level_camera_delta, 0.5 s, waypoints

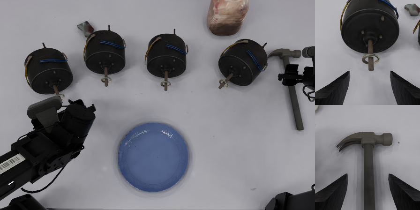R 417 638 413, 3 68 73, 100 1 -5, 56. L -270 617 284, -39 51 77, 89 1 45, 58. Camera 701, -1 90 43, 100 1 0

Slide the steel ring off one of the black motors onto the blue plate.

R500500501500500500499 L485519533500499500492
